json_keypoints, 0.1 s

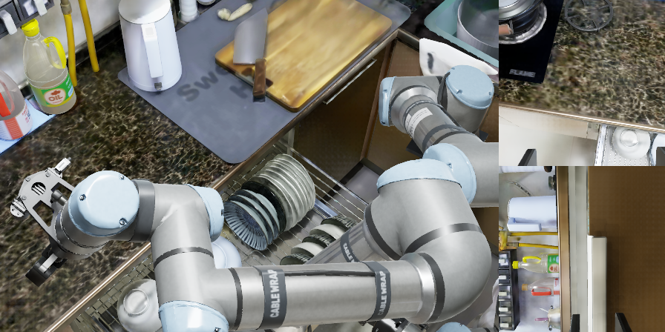R 37 64 -66, 99 -16 -1, -1 1 -100, 29. L 375 483 420, 49 1 -87, 1 -100 -1, 88. Camera -149 730 1337, 32 -49 -81, -83 -55 0
{"right": {"points": [-81.4, 83.3, -64.7, 37.3, 63.9, -41.1, 36.9, 64.2, -90.4]}, "left": {"points": [315.5, 481.3, 524.2, 375.5, 429.2, 419.5, 374.3, 536.7, 420.5]}}

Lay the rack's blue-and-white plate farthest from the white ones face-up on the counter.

{"right": {"points": [-94.8, 84.8, -41.4, 25.1, 63.9, -28.0, 21.1, 66.3, -76.1]}}
